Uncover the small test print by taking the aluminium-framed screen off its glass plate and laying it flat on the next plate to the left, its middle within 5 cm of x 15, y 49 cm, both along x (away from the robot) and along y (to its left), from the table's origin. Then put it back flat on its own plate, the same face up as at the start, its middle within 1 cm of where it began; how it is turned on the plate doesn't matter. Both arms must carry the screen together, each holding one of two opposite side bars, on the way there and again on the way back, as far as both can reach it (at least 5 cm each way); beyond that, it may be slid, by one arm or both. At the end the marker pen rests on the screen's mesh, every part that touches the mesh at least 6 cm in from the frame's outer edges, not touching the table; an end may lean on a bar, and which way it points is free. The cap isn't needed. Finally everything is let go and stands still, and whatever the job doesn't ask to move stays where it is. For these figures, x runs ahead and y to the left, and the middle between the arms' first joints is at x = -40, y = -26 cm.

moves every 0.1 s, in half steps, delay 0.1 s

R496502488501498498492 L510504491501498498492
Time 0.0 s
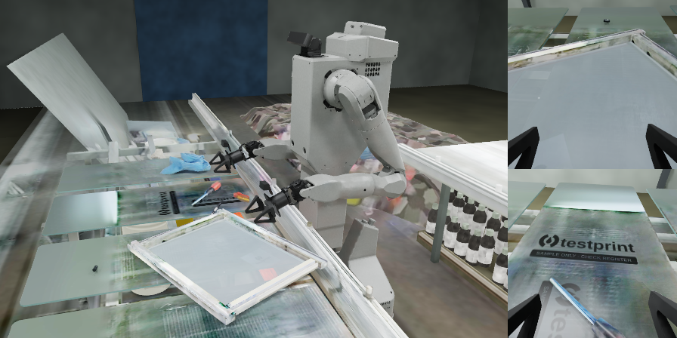C520 R449680756410533471467494594089e601675803 L497685631414536464463504593089e643674695

R489504477501498498491 L519508484503496497492
R478510449502496494495 L539516463505490491495
R466510430504494495500 L555522450509486488500
R453512402505490493500 L576532432513482483500
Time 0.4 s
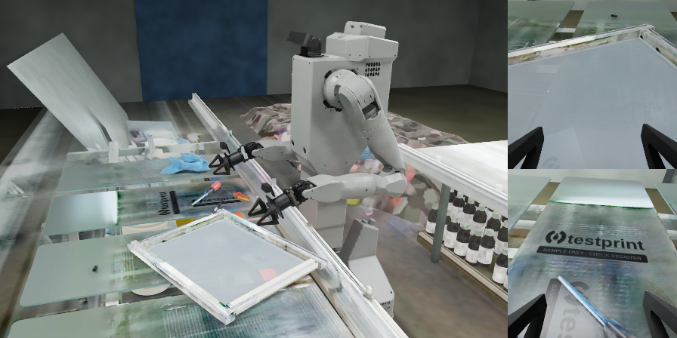C520 R448683747413537468463494593080e596677800 L502687625418541461458502591081e644674695

R446514388505490491500 L590538420514480480500
R440516375506488489500 L597540412514478480500e522490491
R438512370504488489500 L599538413514478480500e520492486
R436514367507488488500 L596542414515478478500
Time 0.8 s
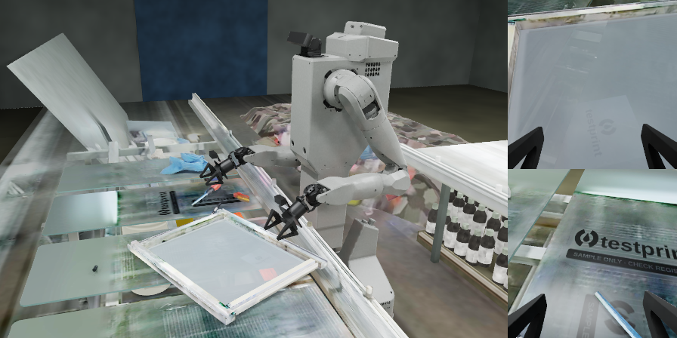C520 R439688724420546462455494589080e579682790 L520694608430556456446498584081e647672694

R436516363507488488500e383512431 L595540412514478480500
R436516357507486488500e380504427 L578536429513482483500
R432518355507486488500e376496420 L565530441509484486500e509498471
R430518350507486488500e375486411 L543520460508490490500e513496471
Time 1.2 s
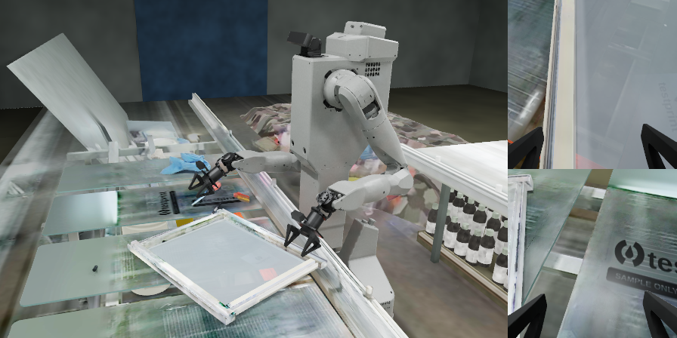C520 R430694701428555458447495585080e561683779 L537701592444568452434499575081e648672691

R429518341506486485500e371478405 L529514473505494493500
R429516335507484486500e367466399 L516506485
R427518330508484484500e363454393 L507506498e516492487
R426516327508484484500e360442390 L503506503e520490482
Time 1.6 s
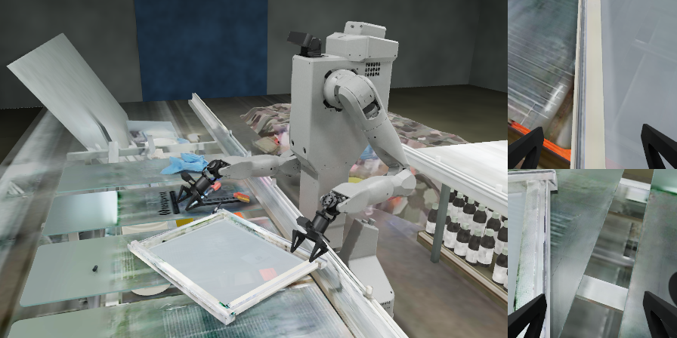C520 R421699678436562454440497580080e543680766 L541702588447570452432499573081e649672687

R425518323508484484500e357428385 L504504501
R429514335507484486500e365422392 L508504496
R436512346507486486500e372416397 L504504500
R446504375506488489500e391424419 L503502499e520488480
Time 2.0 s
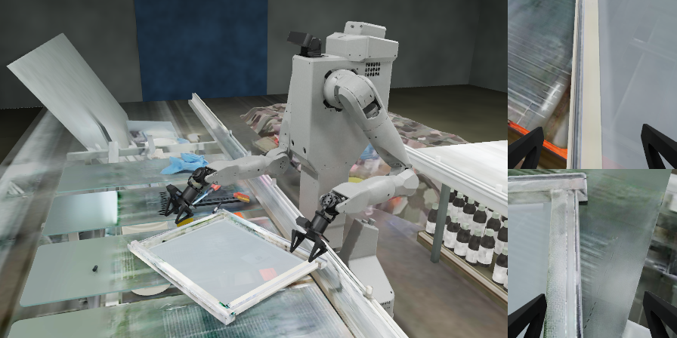C520 R414703660444568453435499576080e529674754 L540702588447570452432499574081e651671685

R455496402505490493500e412434437 L502502501e525486473
R467490441503494499500e442456461
R477484476
R489488496
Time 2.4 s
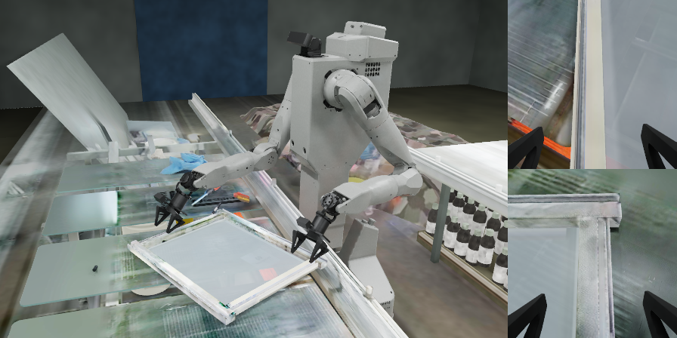C520 R408702644450571450430501572080e516665745 L541703588448571452432500574081e654669683

hold
hold
hold
hold
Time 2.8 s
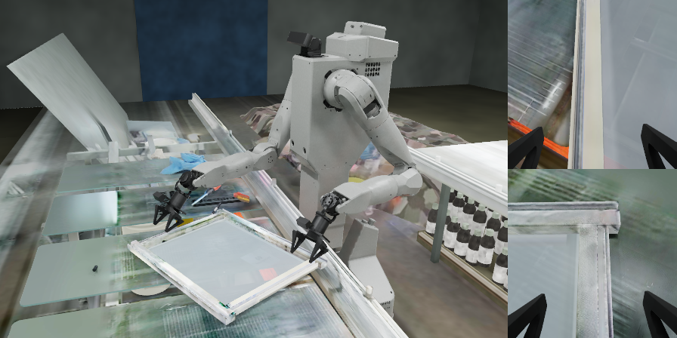C520 R408703644450571451431501572080e515664745 L541703588448570452432499573081e654669683

hold
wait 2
R498510499 L501508498
R498522499 L503516499
R499542497 L503532497
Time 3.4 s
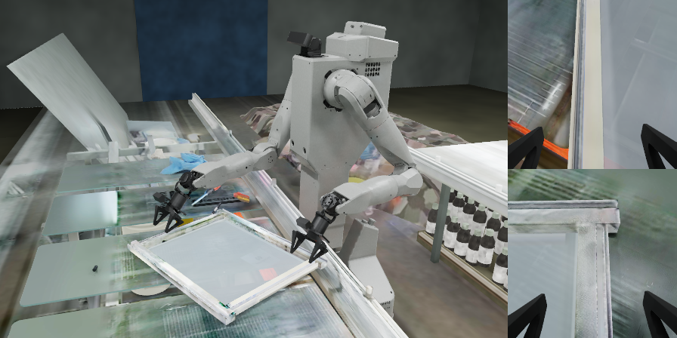C520 R408705645450571451431501572080e515664745 L541703588447570452432499573081e654669682

R499554497 L503542497e517490477
R500546496e480492508 L506548496e519488473
R501532492e478492509 L507546494
R494508498 L507534492
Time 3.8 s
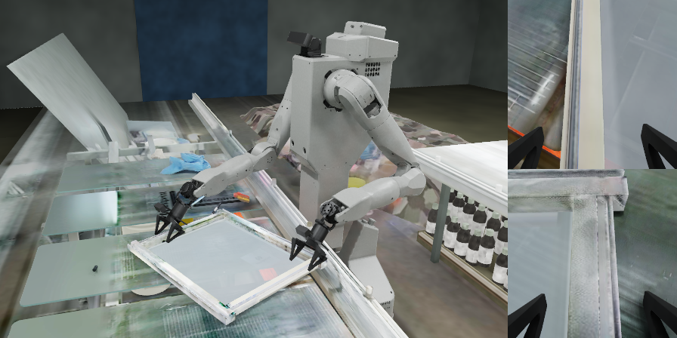C520 R410715643451572451430501572080e514664745 L542712587448570452432499573081e656668679

R500500500500500500500 L500500500
R500500500500500500500 L500500500
R501494498
L503502499
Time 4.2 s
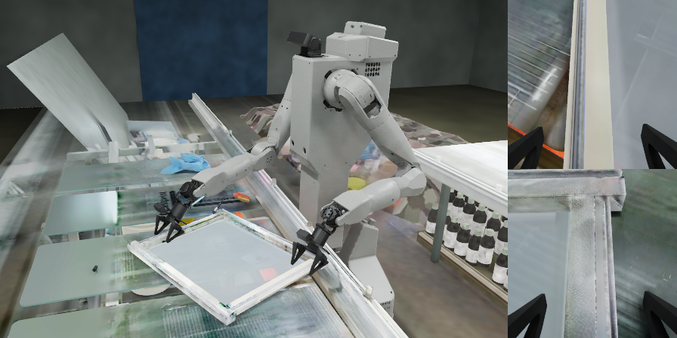C520 R408715644450572451431501572080e514664745 L542714587448571452432499573081e656668679

L501500498
hold
hold
R501498496500500500460 L501504498500500500460
R502498494499500502460 L503508497501498498460
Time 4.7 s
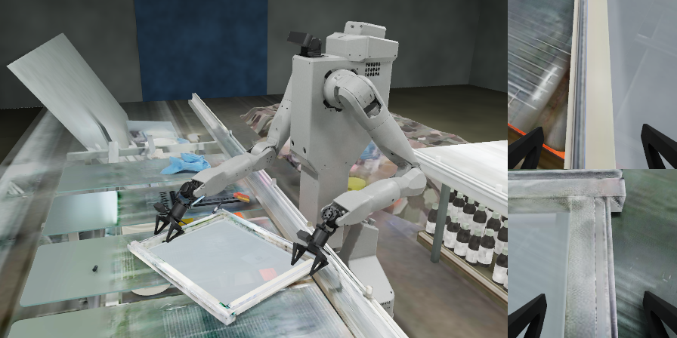C520 R408715644450572451431501572066e514664745 L542715587448571452432499573067e656668679

R502500494499500502460 L503506497498498499460
R504500495500500500460 L501500498498500499460e504498495
R501490498500500500464 L501490498500500500464e506496489
R499480497500500500464e486498514 L499480497500500500464
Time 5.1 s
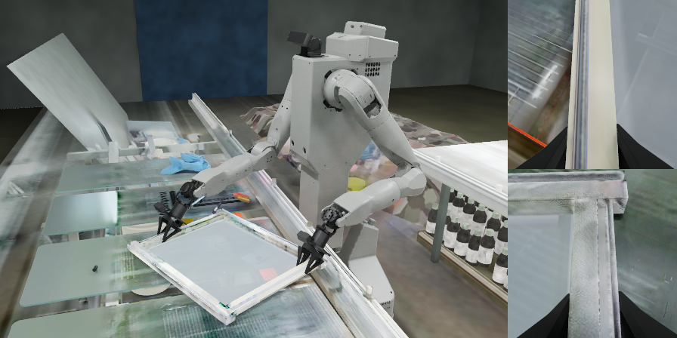C520 R408714644450571451431501572037e514664746 L542716587448571452432499573036e657667679

R499468497502500501464e483498517 L498468495498498499464
R497456497 L493454497
R491450497 L489448496e510492478
R489446489 L487446489496500505490e513490471
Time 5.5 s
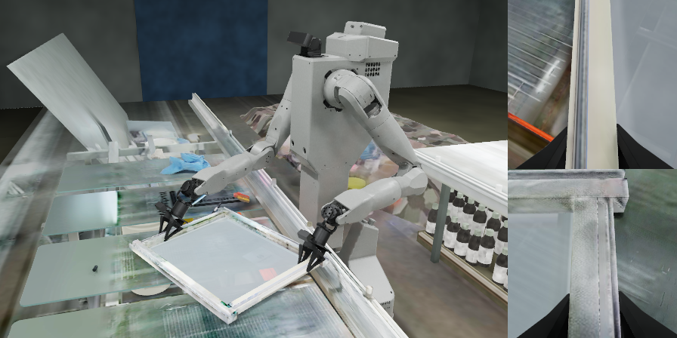C520 R410713646451574454431499572037e513664748 L544713589451574454432500573036e658667678

R490454486494500504490 L488456487493500506490
R490464488494500504490e485494507 L488466487493500506490
R491472490495498502490e485494507 L488474491495500507490
R489470489494498504490 L488474491495500507490
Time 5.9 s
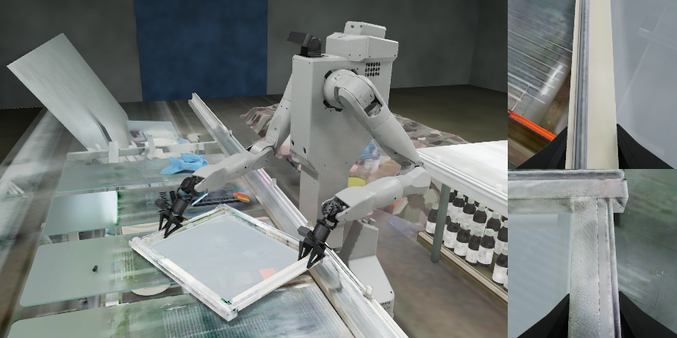C520 R410711645451574454431500573037e512664748 L544711588451574454432500573036e659665675

R490470488494500504490 L486474491495500507490
R489470489494500504490 L487474489495500507490
R491476490 L491478490496500505490
R494486493 L494484493
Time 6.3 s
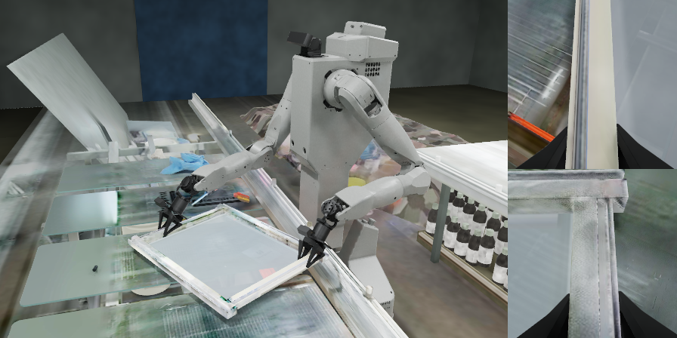C520 R409708644450572452431500572037e511664748 L543709587450572453432500573036e659665675

R495492496 L495490496
L496496499
hold
hold
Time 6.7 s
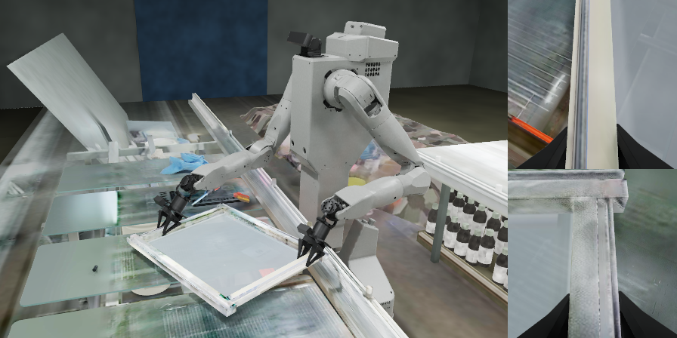C520 R409707644450572452431500572037e511664748 L543708587450572452432501573036e659665674

hold
R507500494 L501498485
R513500488500504500490 L505498470500504500490
R524502477500508500490 L508500445500506500490e517480436
R535504470501508498490e515500482 L514500428500508500490e520470418
R535506470501508498490e509500488 L517502432501508498490
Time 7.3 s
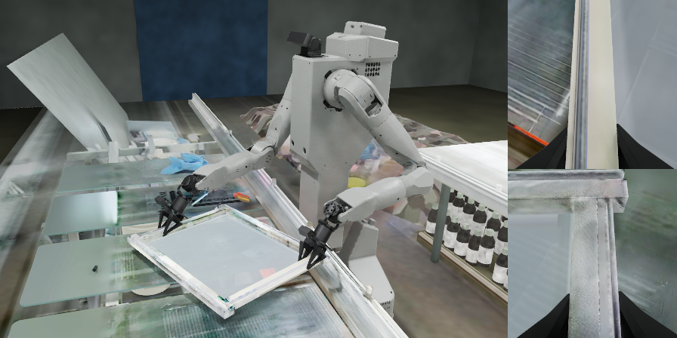C520 R411706640448571453433500574037e513663745 L543708580448572454434500575036e660664668

R532506471501508498490 L516502433499508497490
R530502471502508501490 L513506432500508500490
R538504467500508500490 L515506425500508500490
R528506476e503498493 L515504448
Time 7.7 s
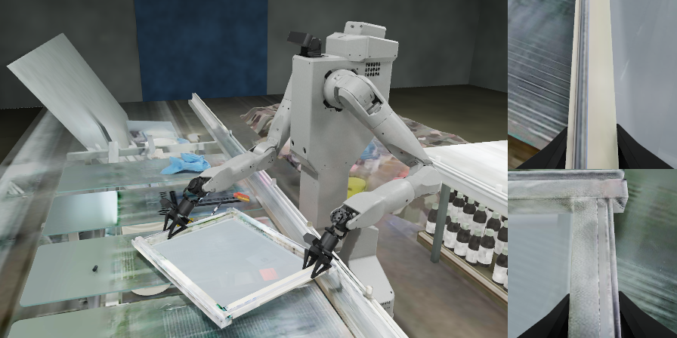C520 R418706633445571457438500579037e516663742 L546707564444571457439500579036e663658654

R528508476501506498490e498496495 L514506450501504496490e508472445
R529506474503506499490 L513508441501506496490e506466438
R538506467503508499490 L517508425501508498490
R532502471 L517502444
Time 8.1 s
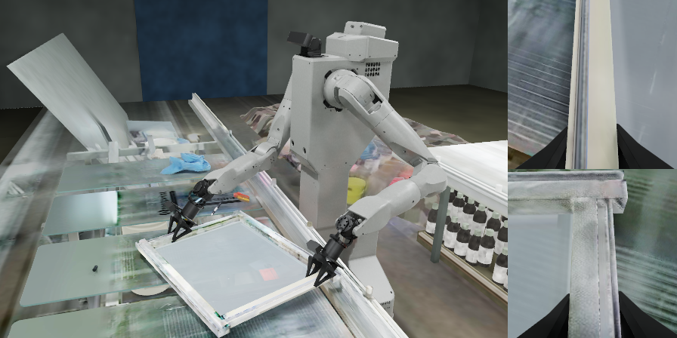C520 R423706629443572460442500582037e517662739 L547707553442571460443500582037e663653643

R531502473501504498490e499494491 L516506446499504497490
R536506471501506498490e497492490 L516510440501506496490
R538508467501508498490 L519510426501508496490
R525500473 L511502447
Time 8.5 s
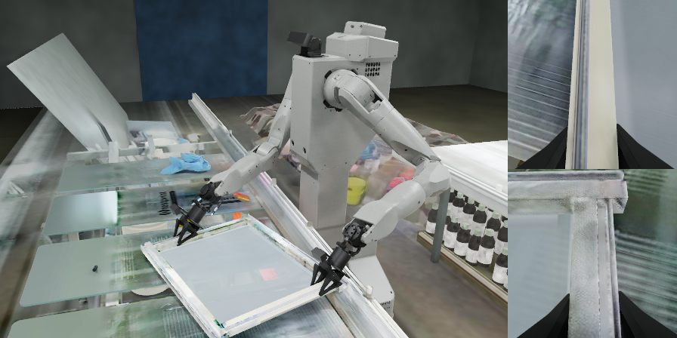C520 R428707624442572462446500584037e518661736 L549708544440571462446500584037e662650636

R526496471500504500490 L514502445501504498490
R519500484e489492496 L513508466e489492477
R531504475502504501490e491490490 L514508452501504496490
R515496482e486490497 L511508466e489490477
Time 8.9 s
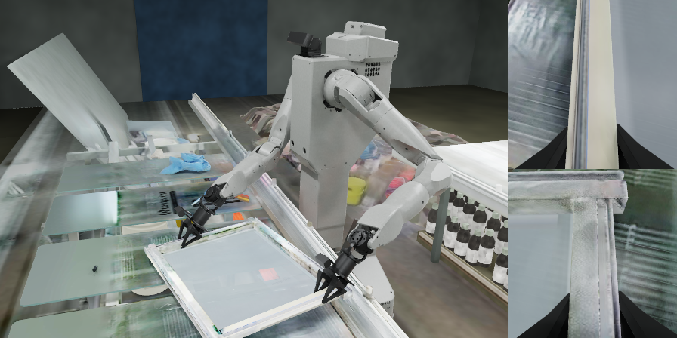C520 R433707620441572465449500586037e520660732 L551707534439570464450500587037e660646628

R506496489e487492500 L507506481e493494485
R516494480500502500490 L511504464501502496490
R517498483 L514510467
R516500487e493494495 L511506476e494494487
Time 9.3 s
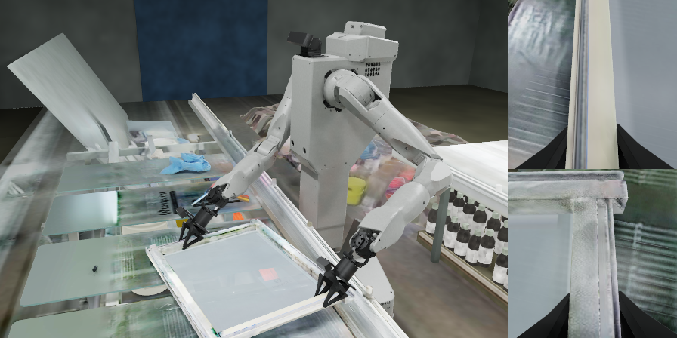C520 R434707618440572466451500587037e517659732 L550707530438571466452500588037e659645625

R507500494e480494508 L512508492e500500500
R517498483501502503490 L516514470501500496490
R517498483e495490490 L516514470e491490479
R516496485e487490495 L513506477e495492485
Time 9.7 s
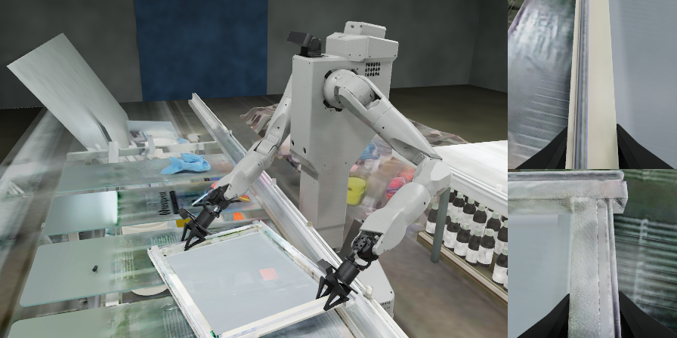C520 R438708616439572467453500588037e516657731 L551707525437571467454500589036e657643622

R517492478499502502490 L514504463501500496490
R513494481e497488486 L511510470e489490479
R514498486e490488492 L510506478e492492486
R517494478502502501490 L515508465501500496490
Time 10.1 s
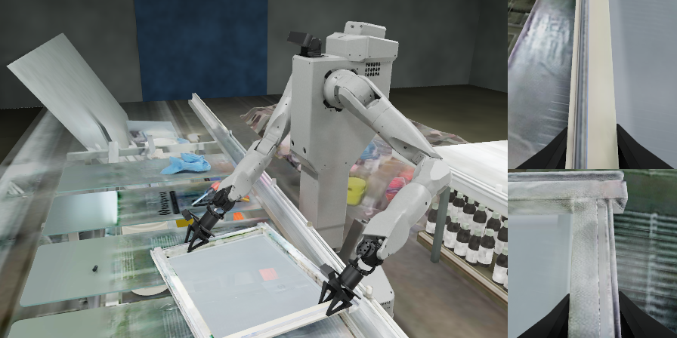C520 R440707613439572468455501589037e515655729 L552706520436570468456501590036e655641617

R513494483e495486485 L514510473e488490481
R525500477500504500490 L514506458501502496490
R514498484e498490489 L513508471e487492482
R508498490e489490496 L510510485e493496491
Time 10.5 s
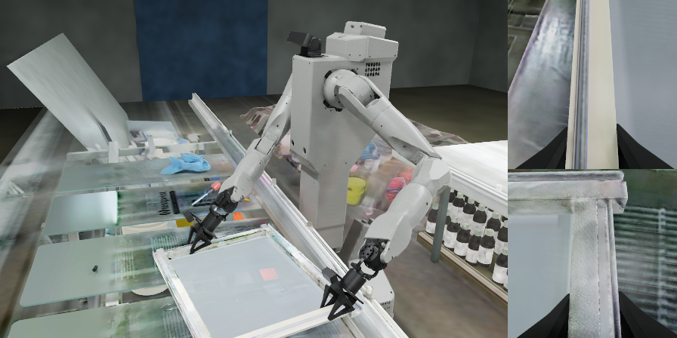C520 R442708611438572470457501590037e514654727 L552707516436570470458500591036e653640615

R511500489501500503490 L512512479503500497490
R511500487 L512514474
R513502488e500492489 L510508480e488494487
R508512490 L514512484500498496490
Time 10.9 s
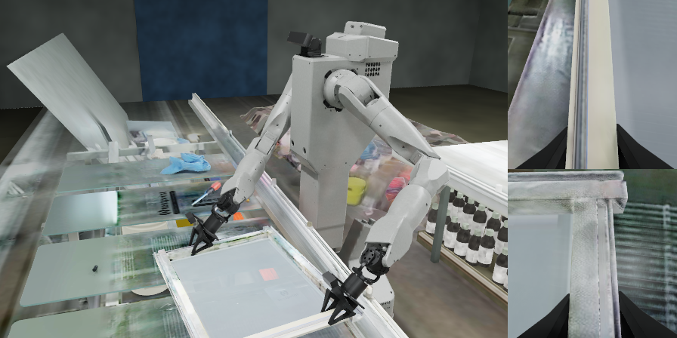C520 R444708609437572471458501591037e514652726 L552708512435571471460500591036e650639612

R503520493500500500490 L513518488
R505522491 L514520490
R507514494e496492494 L514514492e498502499
R506508496 L514514492
